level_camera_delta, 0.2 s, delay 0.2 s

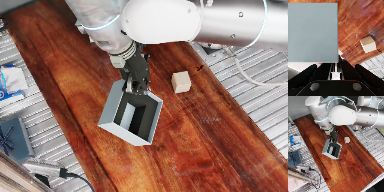R 23 767 406, 33 94 -9, 27 0 96, 3. Camera 998, 2 89 45, 100 -2 0

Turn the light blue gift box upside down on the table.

R491468524504501519497
